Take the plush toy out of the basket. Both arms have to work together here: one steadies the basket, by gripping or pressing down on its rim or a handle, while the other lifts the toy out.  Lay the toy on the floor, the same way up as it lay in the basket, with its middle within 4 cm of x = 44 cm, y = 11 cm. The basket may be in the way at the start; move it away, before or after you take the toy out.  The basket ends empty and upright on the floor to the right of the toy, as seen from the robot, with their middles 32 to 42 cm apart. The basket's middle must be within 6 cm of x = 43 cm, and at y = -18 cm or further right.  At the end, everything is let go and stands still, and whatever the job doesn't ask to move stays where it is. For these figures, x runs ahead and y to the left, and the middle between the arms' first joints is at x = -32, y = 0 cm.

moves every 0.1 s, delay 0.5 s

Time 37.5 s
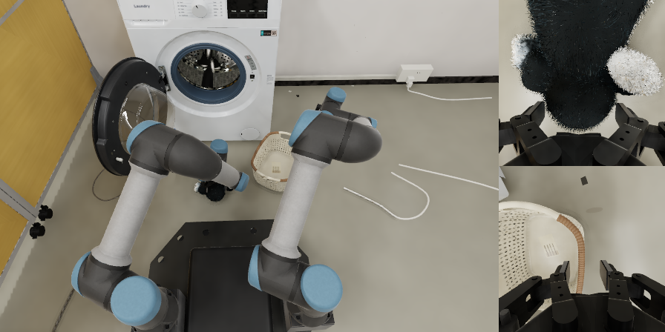C554 R567784491481598495593516468038 L450823445487598483597516519085

L498507498
L498507498
L498507498
L498505498
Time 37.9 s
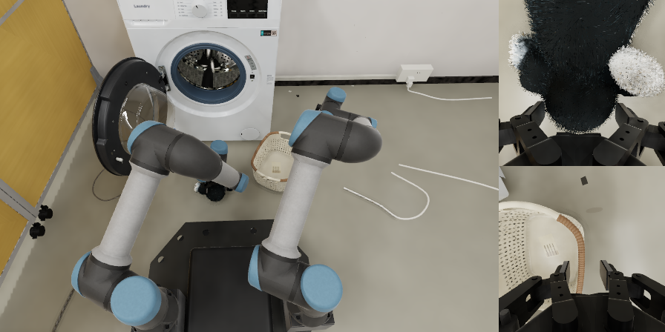C554 R567784491481598495593516468038 L450824445487598483597516519085

L499505498
L499504498
L499504498
L498504499
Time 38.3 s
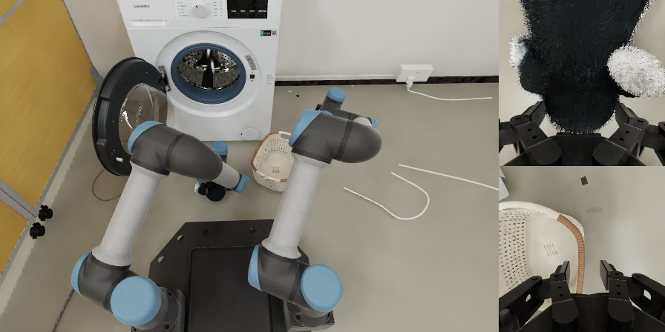C554 R567784491481598495593516468038 L450825445487598483597516519085

L499503499
hold
hold
hold
hold
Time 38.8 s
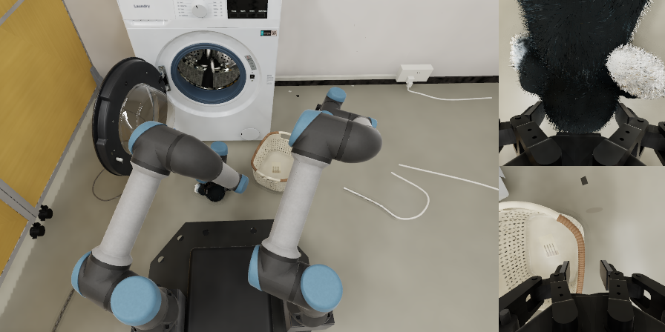C554 R567784491481598495593516468038 L450826445487598482597516519085

L500500499500500500460
L500500500500500500460
L500500500500500500460
L500500500500500500460
L500500499500500500460
L500500499500500500460
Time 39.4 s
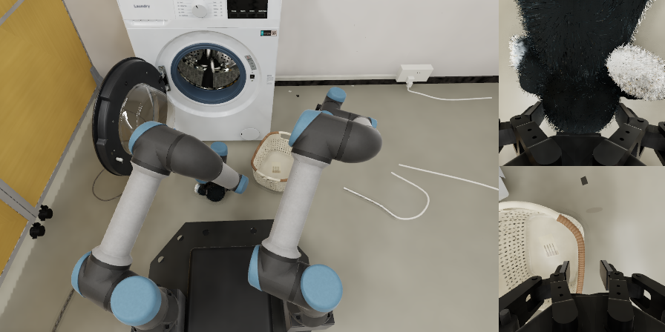C554 R567784491481598495593516468038 L449826445487598482597516519085

hold
hold
hold
hold
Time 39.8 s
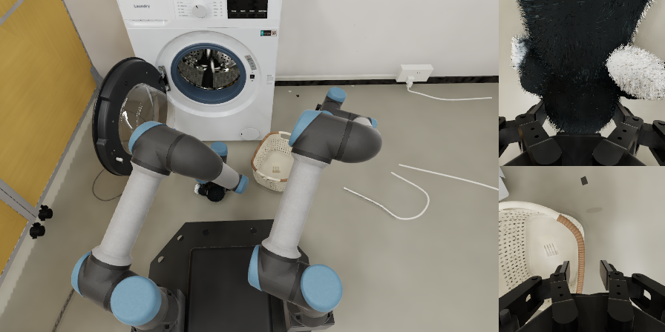C554 R567784491481598495593516468038 L449826445487598482597516519078

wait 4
L500495500501500500490
L499490501502500500490
L499483505504500501490
L499478508505500501490
L498481513504500501490
L497487516
L497493518
L497494518
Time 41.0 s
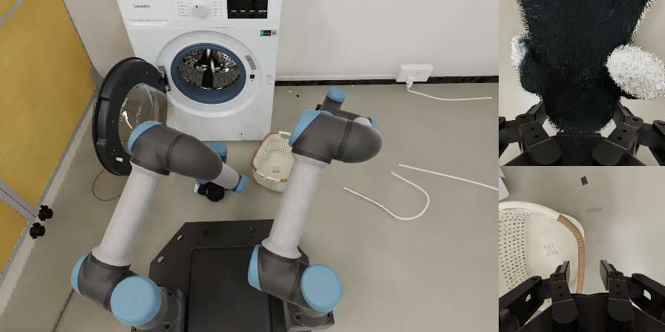C554 R567784491481598495593516468038 L449824445487598484597516519078

L498496512
L497497512
L496498512
L495497517
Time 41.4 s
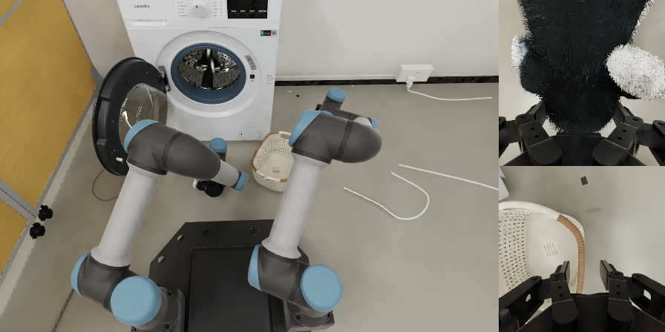C554 R567784491481598495593516468038 L448819450486598487597517520078

L495498517
L496498515
L496499514
L496498515
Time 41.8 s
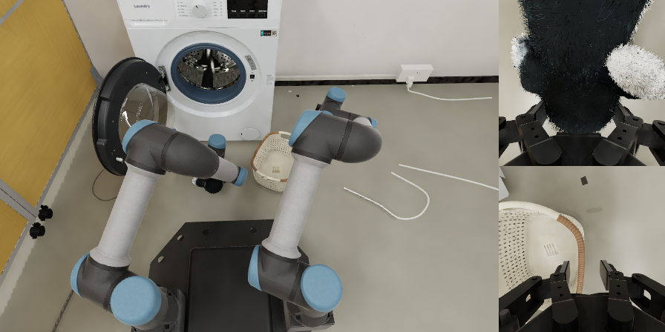C554 R567784491481598495593516468038 L446819454486598487597516520078

L495498517
L495498517
L496498514
L496500513
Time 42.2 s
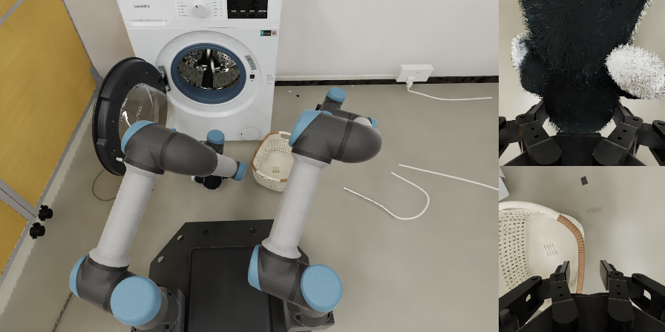C554 R567784491481598495593516468038 L445818459486598487597516520078

L496502512
L496503512
L497503511499500500490
L497502510
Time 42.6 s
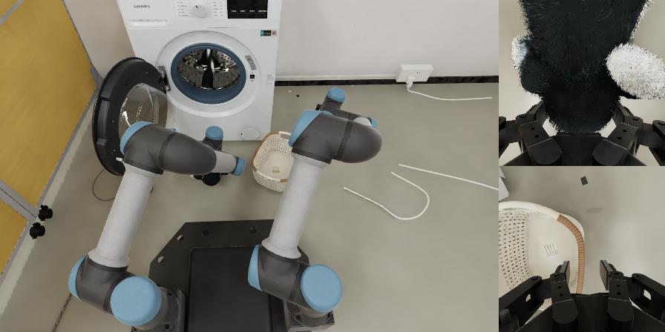C554 R567784491481598495593516468038 L443818464486598487597516520078

L498502509
L498501505
L499502504
L499503503499500499490
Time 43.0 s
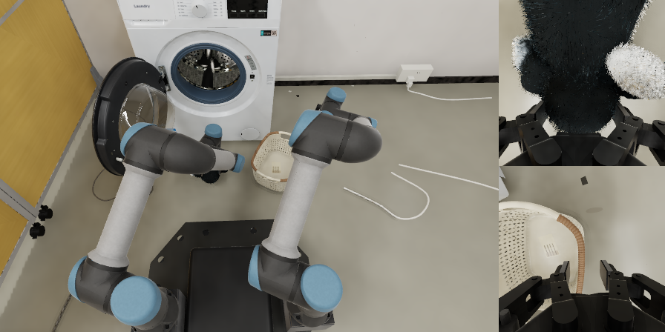C554 R567784491481598495593516468038 L442819468486598487597517520078

L499504503
L499504503
L499504503
L500503503499500500490
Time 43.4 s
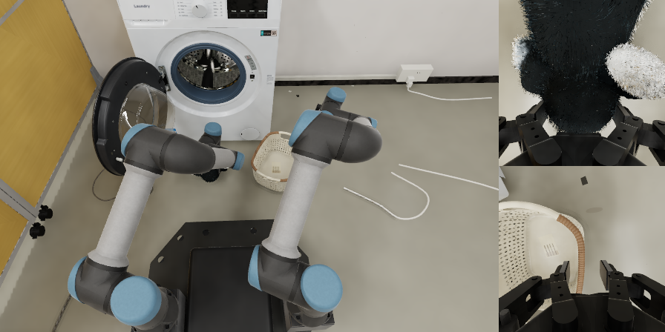C554 R567784491481598495593516468038 L441820470486598487597517520078

L500503503
L500502503
L500502502
L500501502
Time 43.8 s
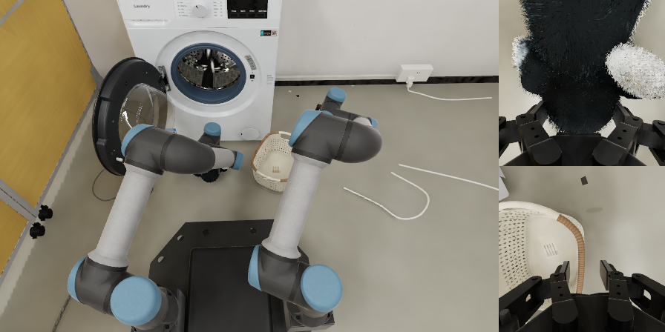C554 R567784491481598495593516468038 L441822471487598486597516519078

L500501502499500499490
L500502502
L500502502
L500502502
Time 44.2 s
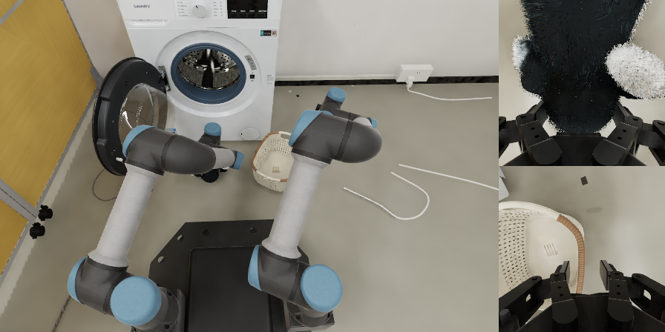C554 R567784491481598495593516468038 L441823471486598485597517519077

L500501502
L499502501
L499502501
L499502502499500500490
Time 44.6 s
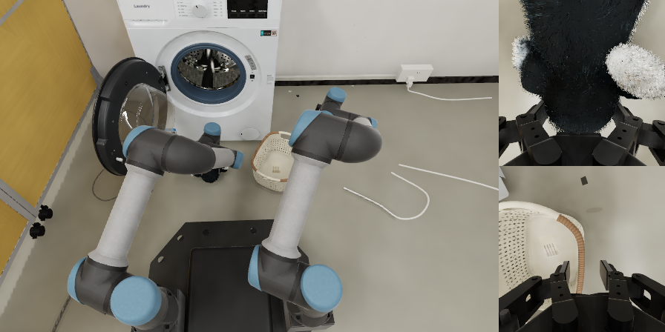C554 R567784491481598495593516468038 L441824472487598484597516519077

L500502502
L500501502
hold
hold
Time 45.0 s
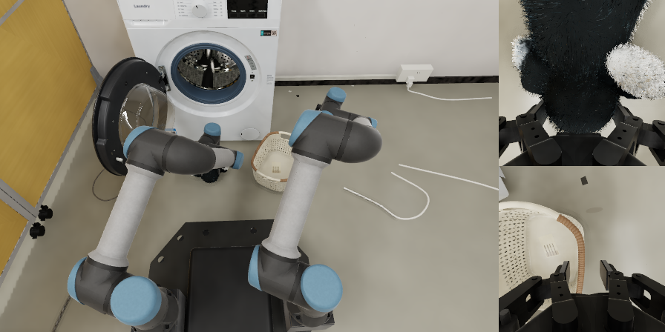C554 R567784491481598495593516468038 L441825472487598484597516519077

hold
hold
L500500500500500500514
L500500500500500500508
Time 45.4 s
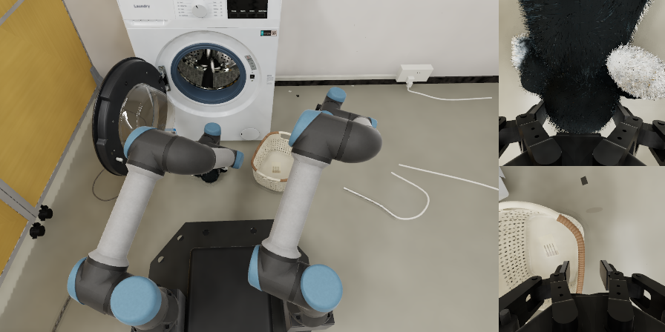C554 R567784491481598495593516468038 L441825472487598483597516519077

L500500500500500500508
L500500500500500500506
hold
hold
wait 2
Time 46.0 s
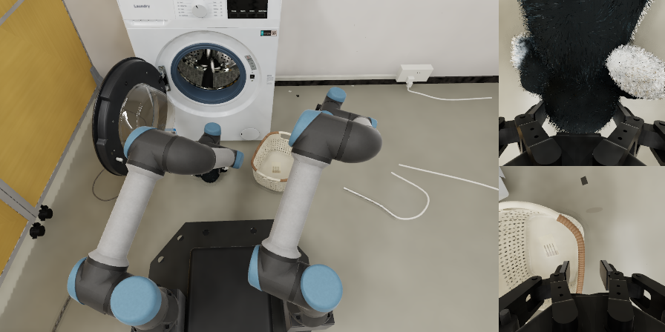C554 R567784491481598495593516468038 L441825472487598483597516519085

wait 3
L500496501
L501493501
L502486503
L503481504
L502484504
L502490503
L501495502
L501495502
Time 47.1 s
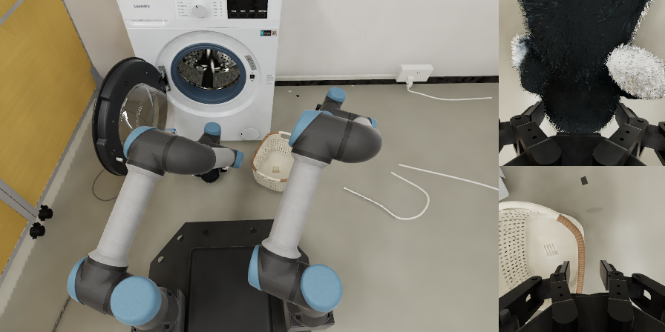C554 R567784491481598495593516468038 L441824472487598482597517519085

L501496501
L501498501
hold
hold
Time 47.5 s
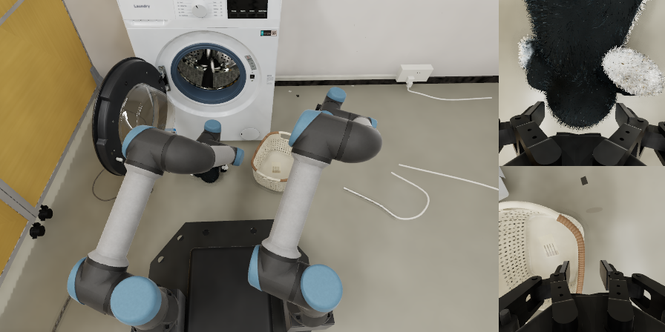C554 R567784491481598495593516468038 L441821473487598483597517519085

hold
hold
L501488502
L503476504
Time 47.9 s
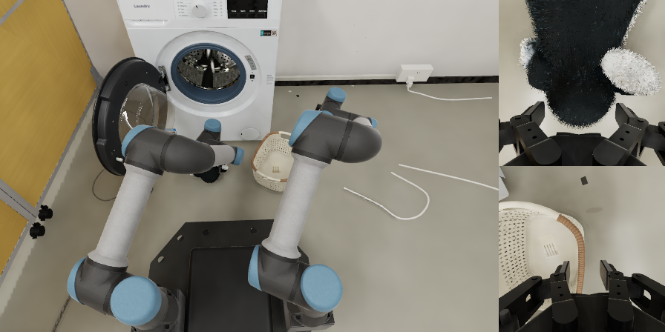C554 R567784491481598495593516468038 L442820473487598483597516519085

L505463503
L506459502
L507457495
L506458490
L506459485
L506459484
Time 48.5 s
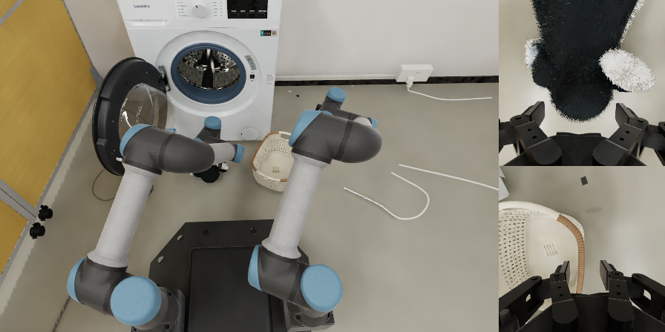C554 R567784491481598495593516468038 L442812474487598483597517519085

L504474489
L502489495
hold
hold
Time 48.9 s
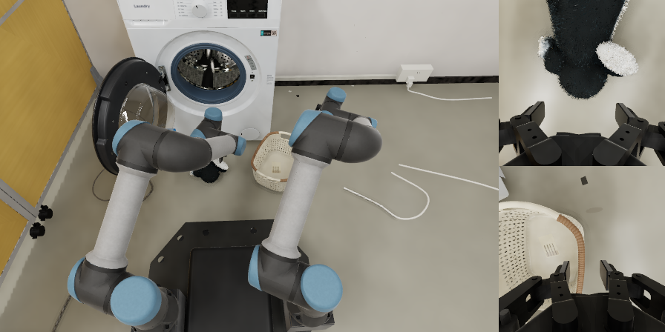C554 R567784491481598495593516468038 L444798471487598483597517519085

hold
hold
hold
hold
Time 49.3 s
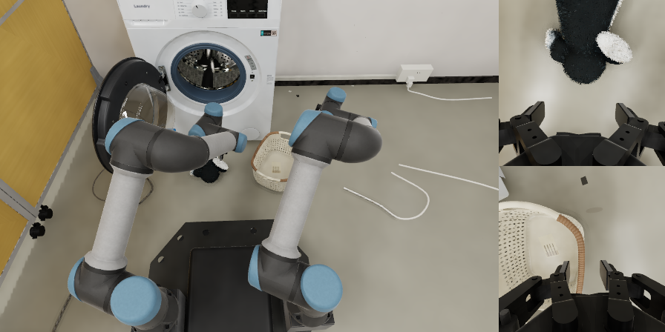C554 R567784491481598495593516468038 L445792469487598483597516519085

hold
hold
hold
hold
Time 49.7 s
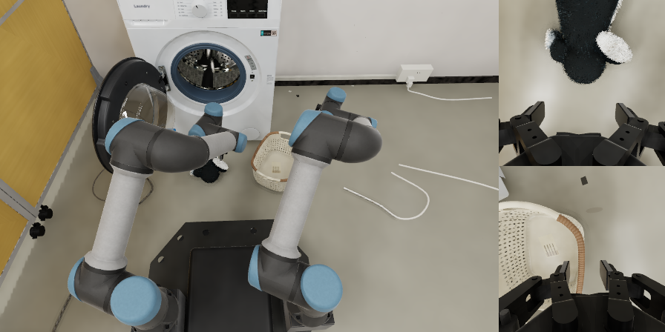C554 R567784491481598495593516468038 L446792469487598483597516519085

hold
hold
hold
hold
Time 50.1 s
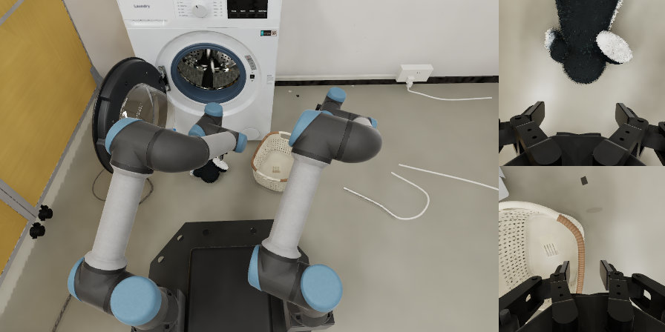C554 R567784491481598495593516468038 L446792469487598483597516519085

done
